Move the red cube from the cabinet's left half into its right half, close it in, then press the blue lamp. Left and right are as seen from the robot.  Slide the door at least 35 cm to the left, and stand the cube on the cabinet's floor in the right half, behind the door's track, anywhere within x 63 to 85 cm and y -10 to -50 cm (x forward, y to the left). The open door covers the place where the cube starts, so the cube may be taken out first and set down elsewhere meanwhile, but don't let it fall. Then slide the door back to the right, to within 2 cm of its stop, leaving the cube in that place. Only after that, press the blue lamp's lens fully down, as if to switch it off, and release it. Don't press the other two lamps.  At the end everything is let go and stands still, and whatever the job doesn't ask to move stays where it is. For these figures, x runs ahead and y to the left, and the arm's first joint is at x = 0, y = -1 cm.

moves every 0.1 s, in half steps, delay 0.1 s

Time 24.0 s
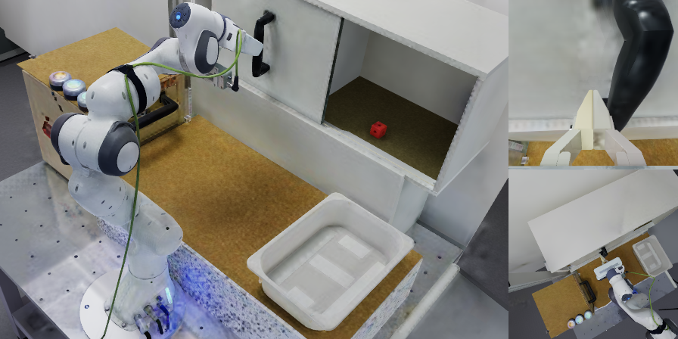C541 R512708636558553562573501432000e422700497

R528506463
R542508449
R555508437
R578510413
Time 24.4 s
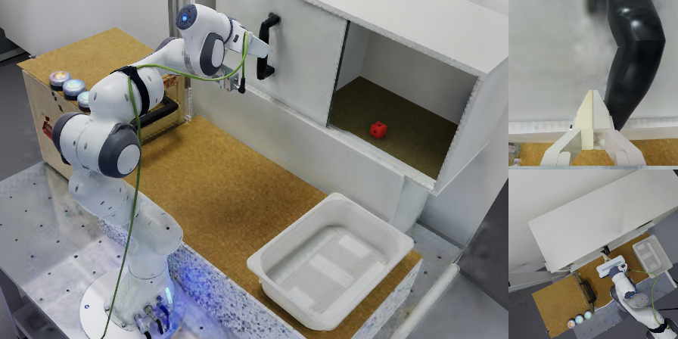C541 R518708632559553561572500431000e423700496

R598512393500494500500
R615512376502494501500
R627512365503494499500
R630512364503494499500
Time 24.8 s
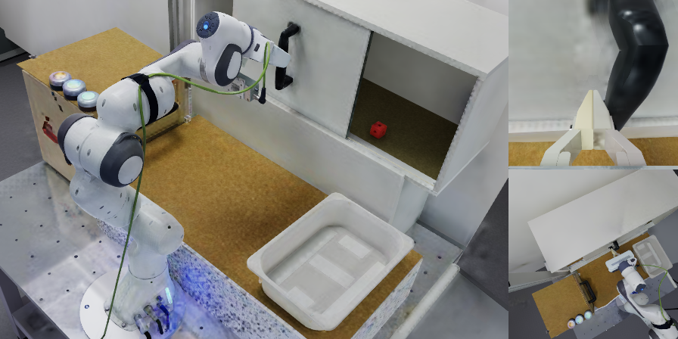C541 R533708619559554560572499431000e426700492

R628512363504492499500
R624512368504492499500
R624510375504492499500
R624508381504492499500
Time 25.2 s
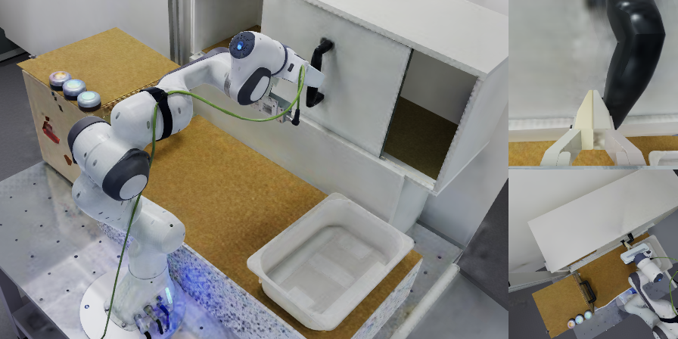C541 R555709597559554560572499430000e432701486

R624508385503492499500
R609508405502492501500
R596508422499492502500
R574508448499492502500
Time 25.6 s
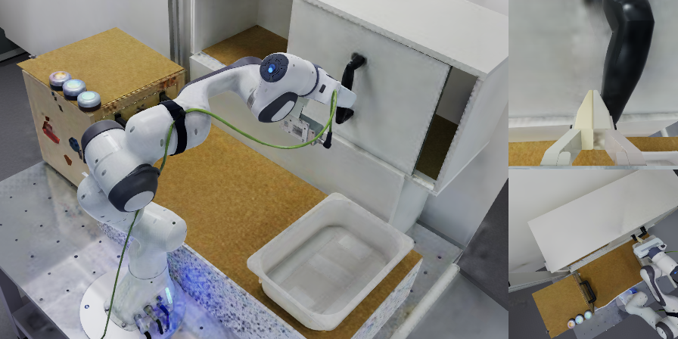C541 R573709579560553561572499430000e438702482

R557506465499492502500
R540506483499492502500
R531508492499492502500
R519508500501492503500
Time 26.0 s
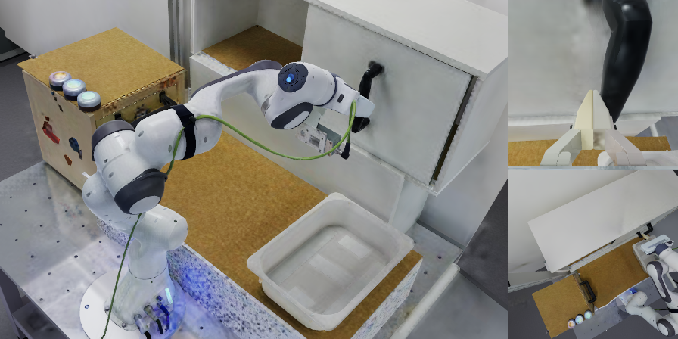C541 R582709571559553561572499430000e442702482

R512508507501492503500
R489508517501494503500
R468508531
R422508557
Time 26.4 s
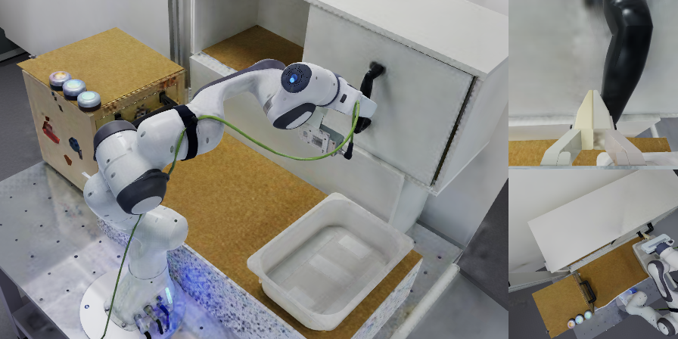C541 R582709571559553561573499431000e442702482

R382512579
R347520587
R328524582
R319528571
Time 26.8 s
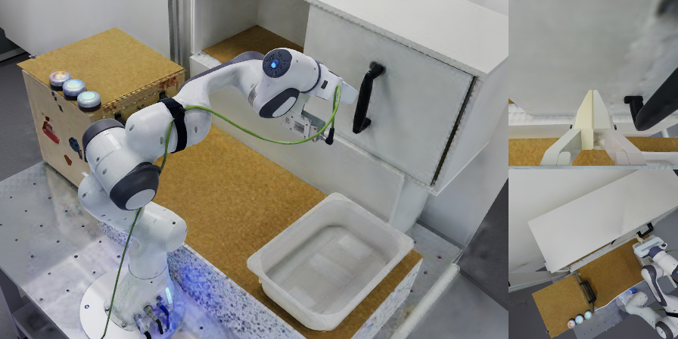C541 R568708583557554561573500432000e436702483

R317532559
R315536552
R317538549
R317538547
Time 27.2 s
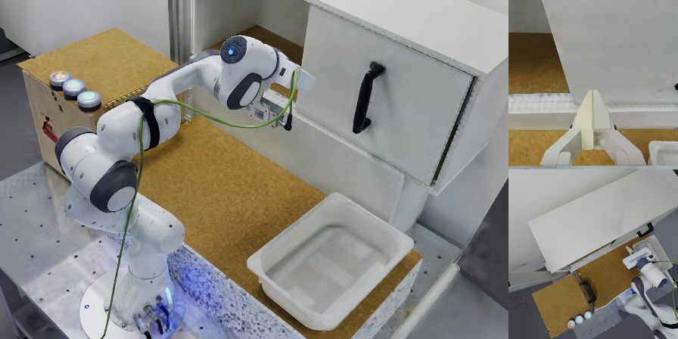C541 R542709596556555562574500433000e424705481

R320538546
R323538543
R326538541
R329538538
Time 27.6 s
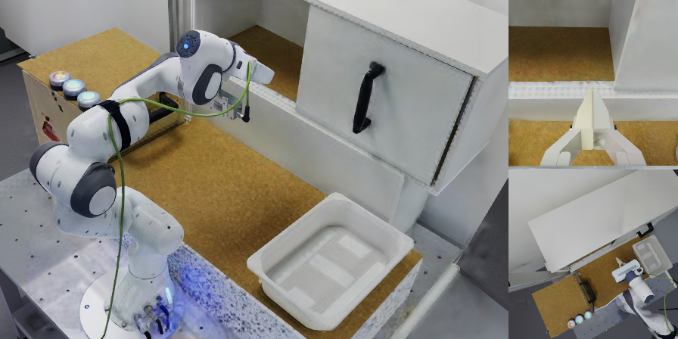C541 R515712607556554563575500434000e412710478

R331538537
R332536535497502501500
R334534536
R335534534497498503500
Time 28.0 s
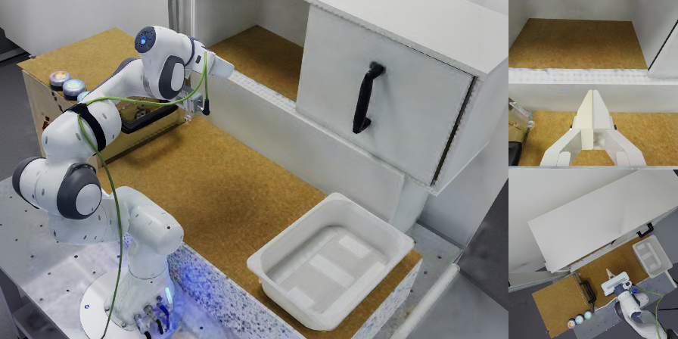C541 R488715617556553563575499434000e403716476

R334530536494494504500
R330526534491488507500
R326522535488484509500
R320520533485478512500
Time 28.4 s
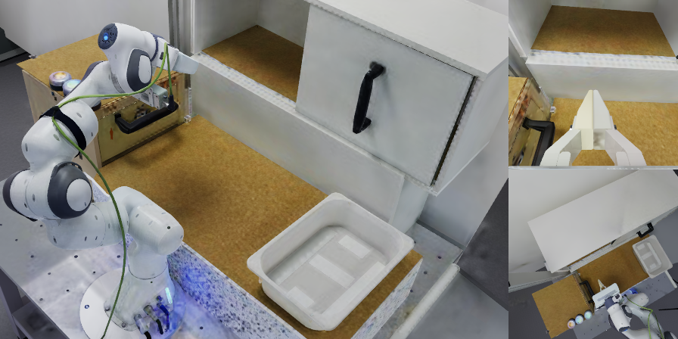C541 R463720624555555563577496436000e399719476

R318522532480474514500
R316524532475468516500
R316524532470464517500
R315526529463456521500
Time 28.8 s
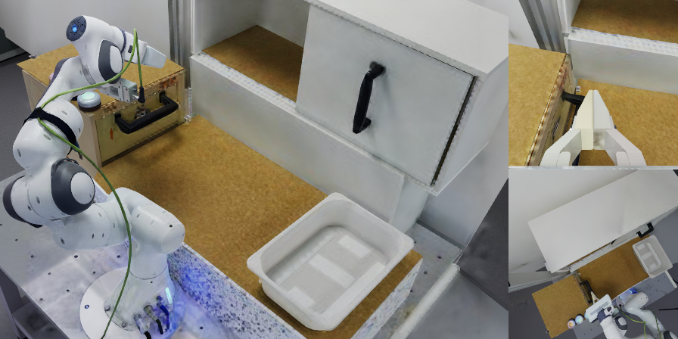C541 R436723629546562563584493446000e401718475

R312526526458450521500
R308528520451442523500
R307528517447436523500
R305528515445434523500
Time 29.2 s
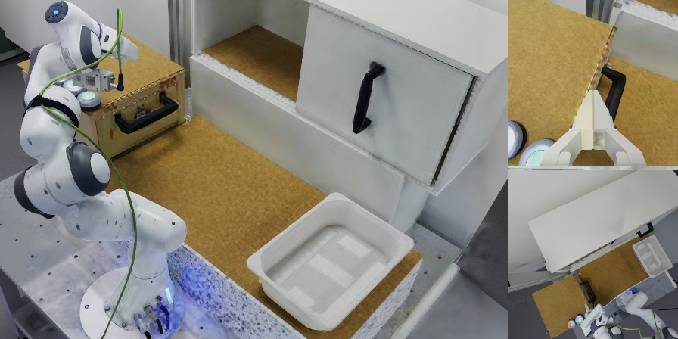C541 R409727631528576559594491467000e408711480

R305526515445432523500
R328532512452440521500
R352536510459448519500
R389550507469462514500
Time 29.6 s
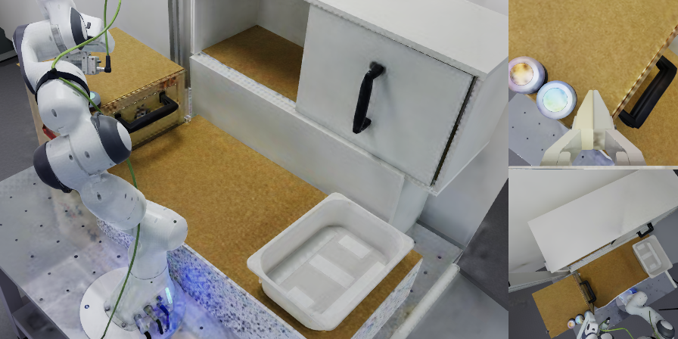C541 R384732633508589544600494495000e417702494

R416562502479474512500
R441566493487482508500
R457562491492488505500
R469542491496490505500
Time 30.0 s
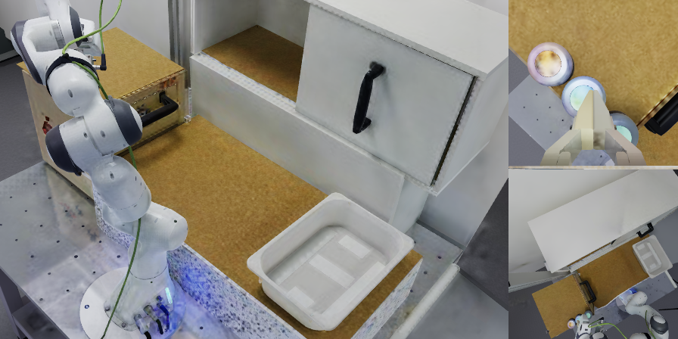C541 R373741635500594534600498507000e421699504

R479528493501494504500
R486516493502494505500
R488510493502496505500
R488508491502496505500
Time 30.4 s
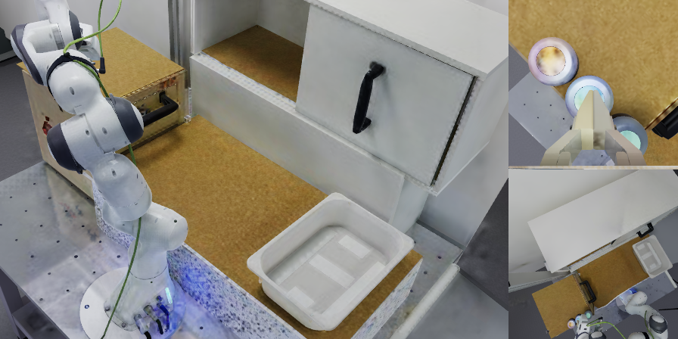C541 R371744635499594533600498508000e422699505

R488508491501496504500
R488508491501496504500
R488508491501496504500
R488508491501496504500
R488508491501496504500
R490508492
R496506494
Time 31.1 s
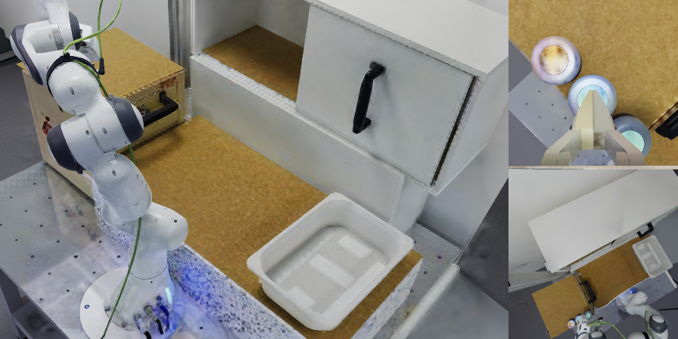C541 R370745634497594533600500509000e422699505

R501502496
R505498498
R505498498
R505498498
R505498498
R505498498
R505498498
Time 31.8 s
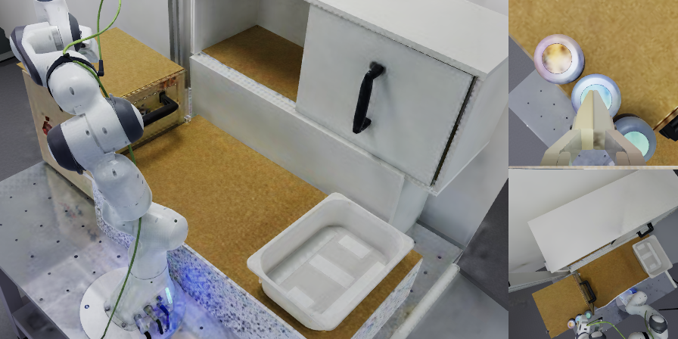C541 R369745634496594533600501509000e422699505

R505498498
R505498498
R503498497
hold
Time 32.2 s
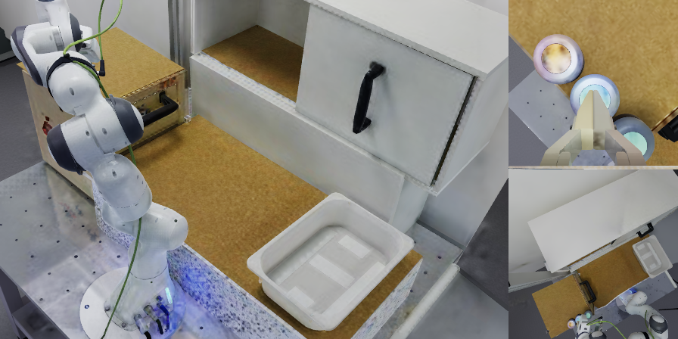C541 R370745634496594533600501510000e422699504

hold
hold
hold
hold
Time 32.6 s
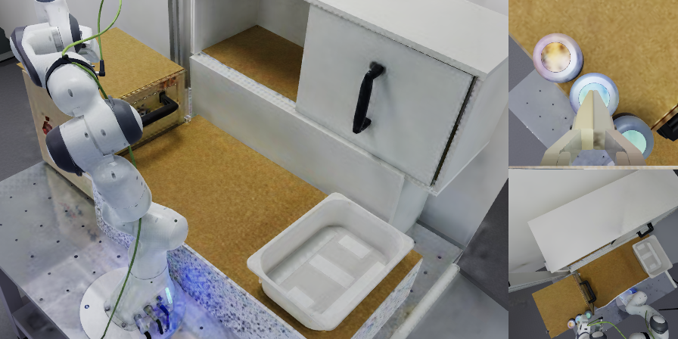C541 R370745634497594533600500510000e421699503

hold
R499506502
R499512502
R500514500
R498516499
R498518499
R498516499
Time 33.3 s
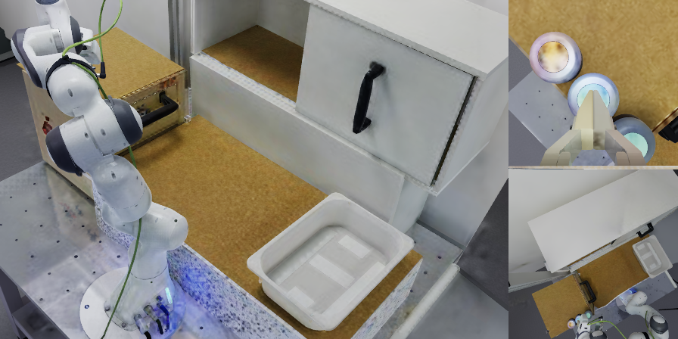C541 R370747634496594533600500510000e421699503

R498518499
R498518499
R496516499
R496518499
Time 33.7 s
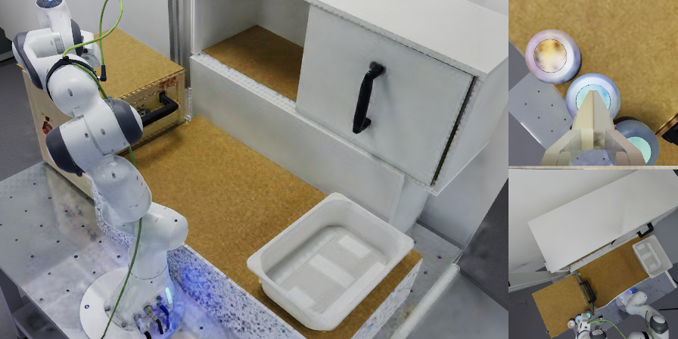C541 R370749634496594533600501510000e421699503

R497522497
R497526497
R500500500500500500500
hold
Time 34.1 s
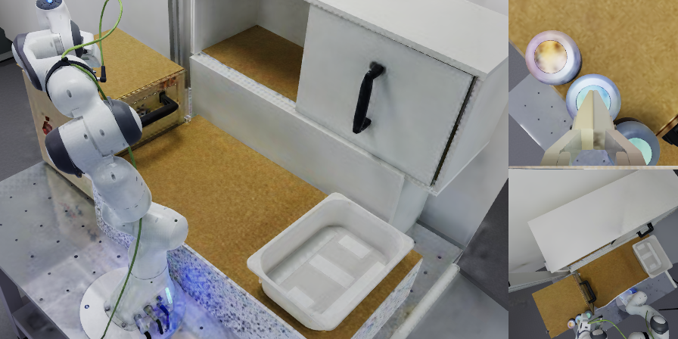C541 R370749634496594535600500510000e421699502

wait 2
R498504499
R498508499
R498486499
R498464499
R498420499500500500540
R499380497498500499540
R515362493496500499540
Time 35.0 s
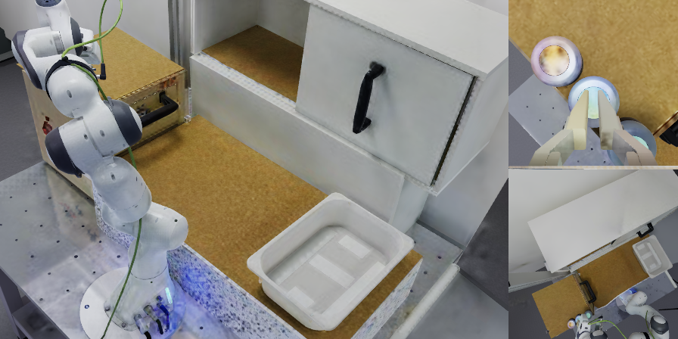C541 R370745635495593536600501510020e421699502

R532358493497500497540
R534402500495500496535
R527444501495500496520
R518478504493502495506
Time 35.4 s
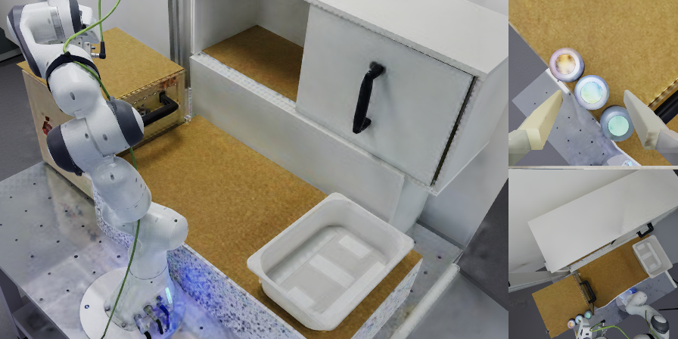C541 R372726633494593537599502510076e422699503

R511496504493502495500
R509498505493502495500
R509496505495502496500
R509496505495502496500
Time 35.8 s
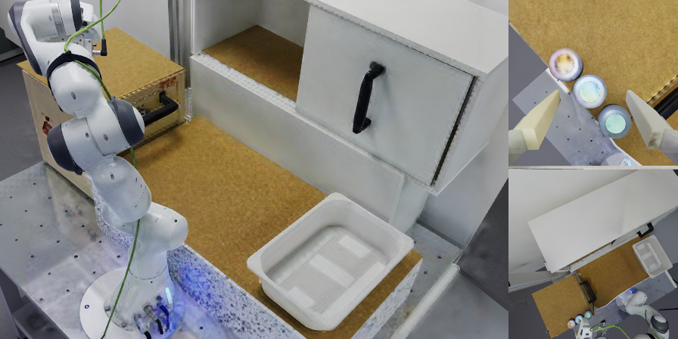C541 R373725633494593537599502510079e422699503

R509494505495502496500
R509494505495502496500
R509494505495502496500
R509494505495502496500
R509494505495502496500
R507494505
R502496505
hold
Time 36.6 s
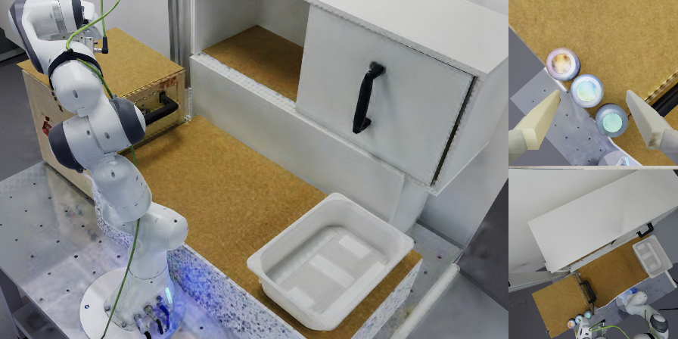C541 R374725633495594535599501510079e423698505

hold
hold
hold
hold
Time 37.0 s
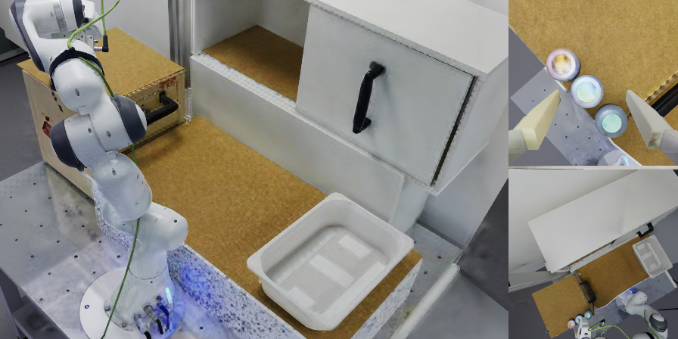C541 R374725634495594535599501510079e423698506

hold
hold
hold
hold
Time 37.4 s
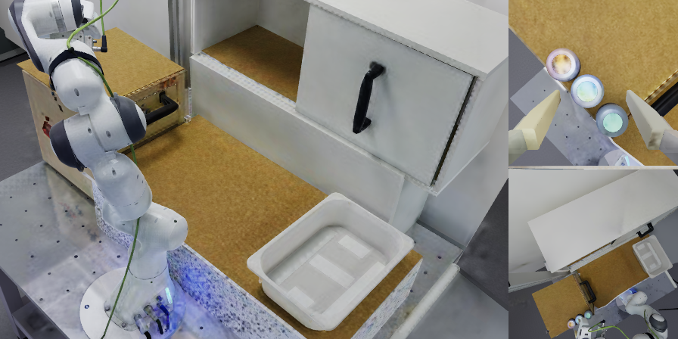C541 R374725634496594535600501509079e423698506

hold
hold
hold
hold
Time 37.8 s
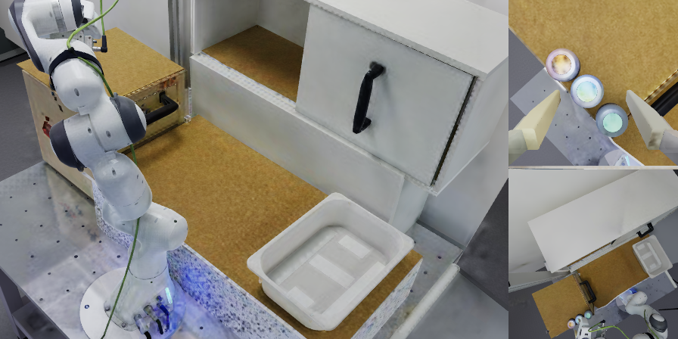C541 R374725634496594535600501509079e423698506

hold
hold
hold
hold
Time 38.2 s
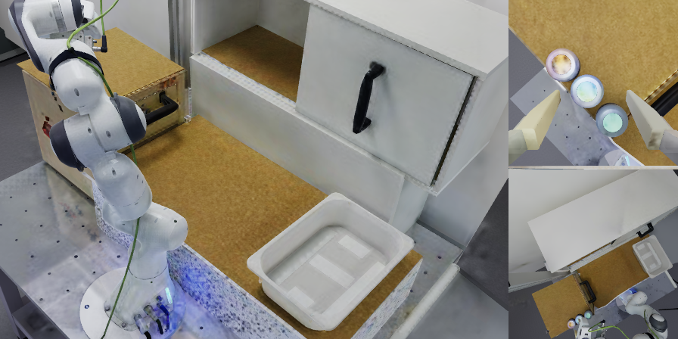C541 R374725634496594535600501509079e423698506

hold
hold
hold
hold
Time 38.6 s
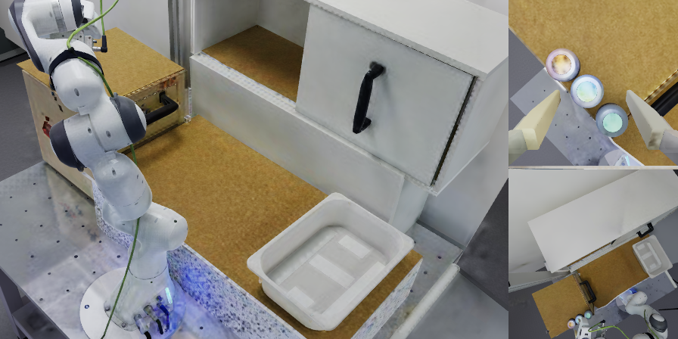C541 R374725634496594535600501509079e423698506

done
